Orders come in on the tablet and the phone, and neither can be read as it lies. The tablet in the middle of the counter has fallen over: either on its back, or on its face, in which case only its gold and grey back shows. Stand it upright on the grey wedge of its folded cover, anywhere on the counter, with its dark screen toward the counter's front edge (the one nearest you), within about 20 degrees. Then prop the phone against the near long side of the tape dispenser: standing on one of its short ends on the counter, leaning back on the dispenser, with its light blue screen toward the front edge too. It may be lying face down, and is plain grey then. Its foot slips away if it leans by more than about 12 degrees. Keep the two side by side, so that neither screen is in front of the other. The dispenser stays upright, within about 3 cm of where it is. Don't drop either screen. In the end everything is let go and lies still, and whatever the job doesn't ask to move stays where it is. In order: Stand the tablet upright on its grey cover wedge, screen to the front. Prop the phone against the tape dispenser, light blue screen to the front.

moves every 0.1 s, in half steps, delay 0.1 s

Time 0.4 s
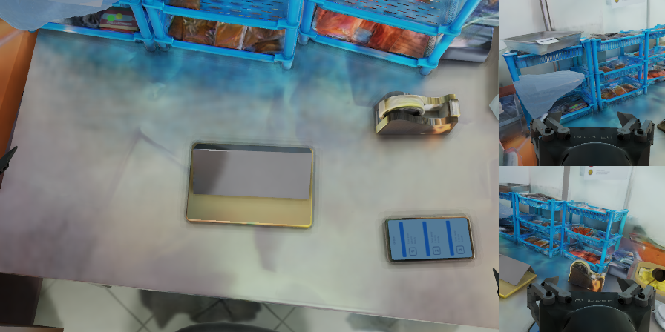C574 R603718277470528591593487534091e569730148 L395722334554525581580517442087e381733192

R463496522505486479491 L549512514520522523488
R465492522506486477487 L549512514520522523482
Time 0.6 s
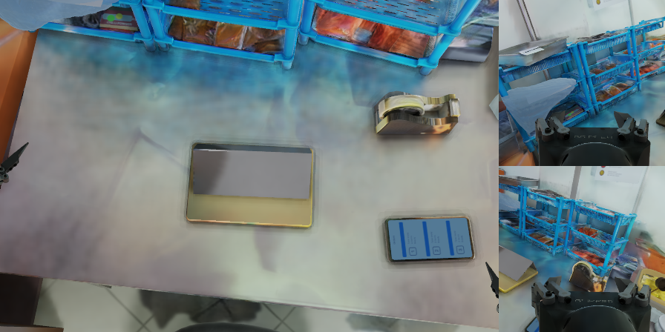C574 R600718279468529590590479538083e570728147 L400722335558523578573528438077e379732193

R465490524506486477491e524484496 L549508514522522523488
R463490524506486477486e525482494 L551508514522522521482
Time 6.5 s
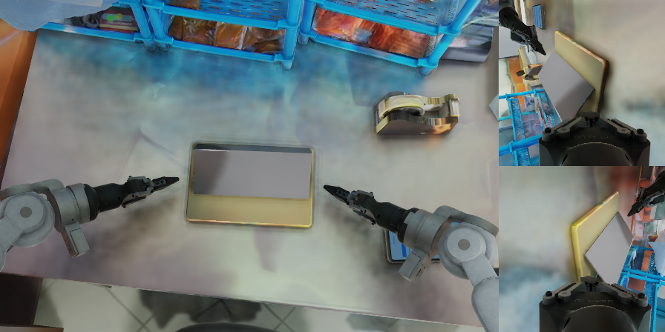C574 R536774318427545551455412515000e617712198 L467772323581547535452588495000e355707225

R474512502 L524518498
R476508502e503496518 L520512501
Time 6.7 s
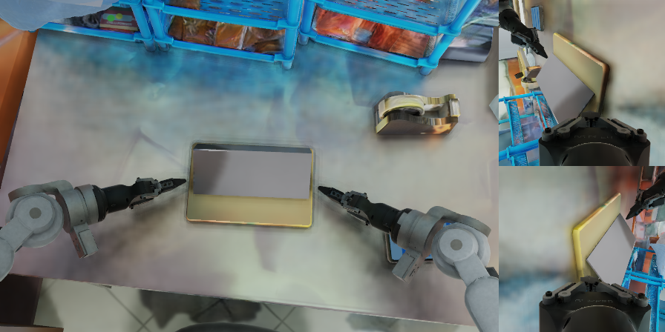C574 R534776318427545551455412515000e616713199 L470774323581547534452587495000e357710226

R478506502e507490519 L518508499
R484502499 L512506498e500496512
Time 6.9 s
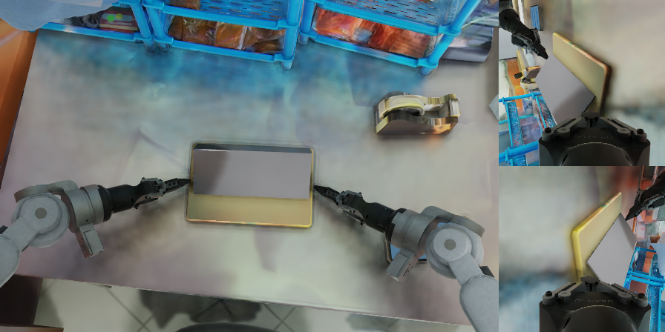C574 R532777319427545551456412515000e616713200 L472775323581547534452587495000e358711226

R486498500 L512504498e498494512
R486498500 L512502498
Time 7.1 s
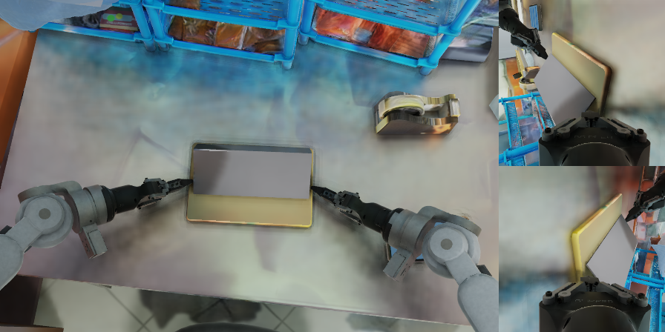C574 R531777319427546551455412515000e617713201 L473775323581547535451587495000e358711227

R484498499 L514502496
R480498499e504494514 L515502494
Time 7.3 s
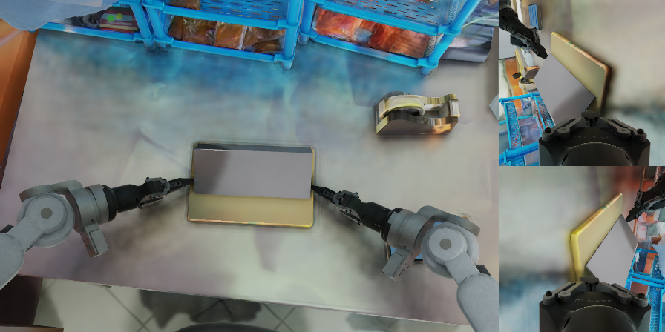C574 R531777319427546551455412515000e617713201 L473776324581547535451587495000e358711228

R475498498e505492515 L517502493
R472496492 L519500491
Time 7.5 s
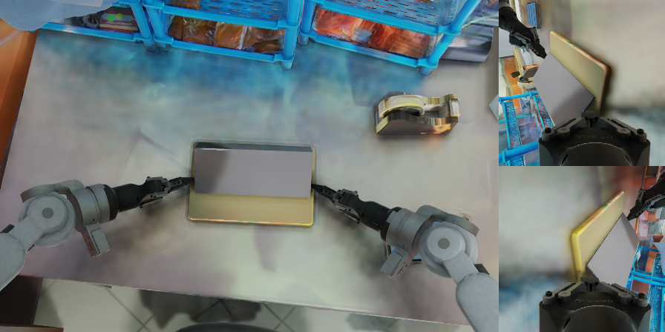C574 R531778320428547552454412515000e617712202 L473776325580548536450587495000e358712228

R474494490499496504500 L518500487e499498506
R474494488499496506500 L518498485e499496506
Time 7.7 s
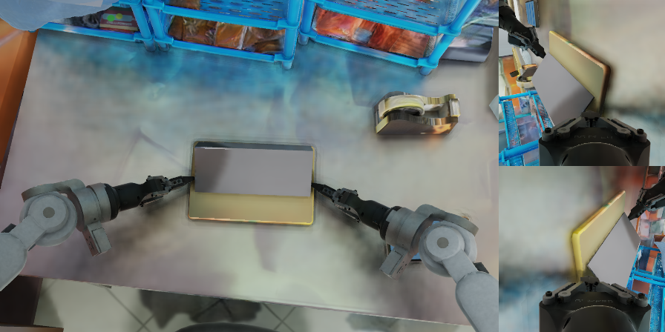C574 R531778321429547552454413515000e617712203 L473776325580548536450586495000e358712228

R474494488499494506500 L518498483
R474494488499494506500 L516498483
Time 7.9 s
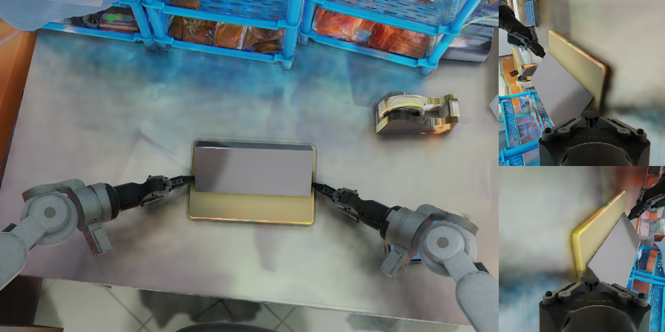C574 R531778321429547552454413515000e617711203 L473776325580548536450586495000e358711229

R472494488499496504500 L516498483
R472494488499496504500 L516498483
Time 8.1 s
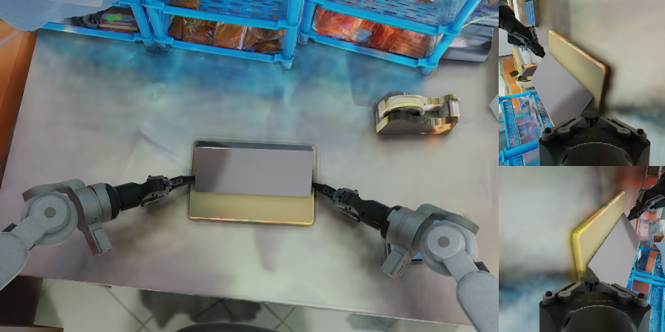C574 R531778321428547552454413515000e617711203 L473776325580548536450586495000e358711229

R472494488499496504500 L516498483
R472492488499496506500 L516498483
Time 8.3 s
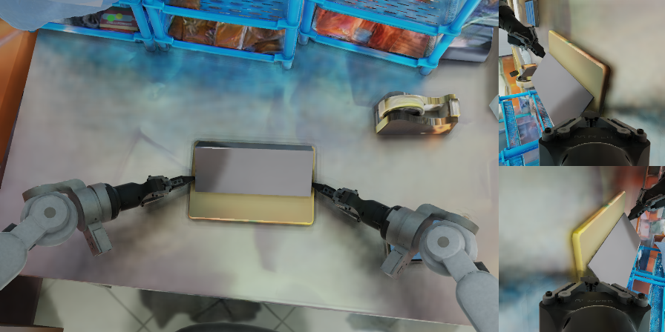C574 R531778321429547552454413515000e617711203 L473776325580548536450586495000e358711229

R472492488499496506500 L516498483
R472492488499496506500 L516498483
R472492488499496506500 L516498485
R472492488499496506500 L516498485
R472492488499496506500 L516498483
R472490488495498507500 L516494485493502495500
R472486488491498509500 L518490485489500494500
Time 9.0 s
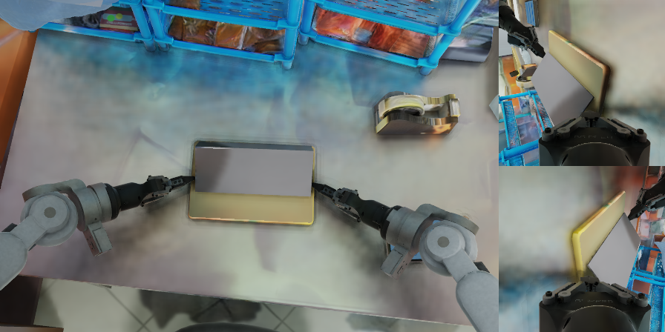C574 R531778321429547552454413516000e617711203 L473776325580548536450586494000e358711229

R470476491484502513500 L516480487481498493500
R470466493474504516500 L517470489472494490500
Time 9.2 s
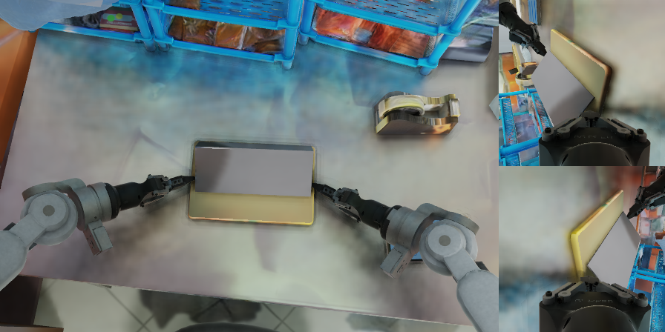C574 R531778321429548551456413521000e617711203 L473776325579549535451587489000e358711230

R469456495472506517500 L515460494470492489500
R469452499472508517500e507486519 L515458495470492489500
